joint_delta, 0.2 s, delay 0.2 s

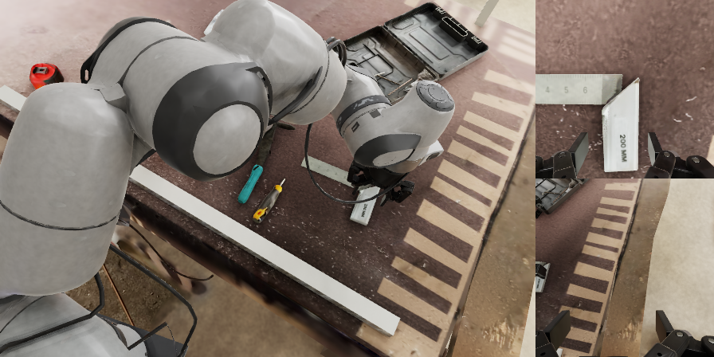R joints -14 -51 -23 -152 -4 129 -30, 345 -470 395, 49 -2 -87, -4 -100 1, 88. L joints -14 40 -27 -103 25 136 -49, 509 -153 43, 0 1 -100, -11 -99 -1, 66. Camera -2 0 854, 50 9 -86, 30 -95 7

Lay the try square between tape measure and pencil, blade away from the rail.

R500500500500500500500501 L500503501501499507504499
